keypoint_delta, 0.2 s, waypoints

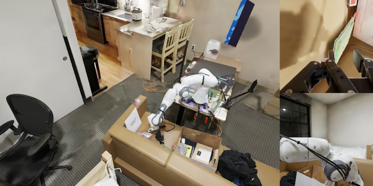R 249 1633 988, 39 64 -66, 48 -75 -45, 38. Camera 1680, 0 66 75, 100 0 0

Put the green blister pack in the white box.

R508510487500497497496504501
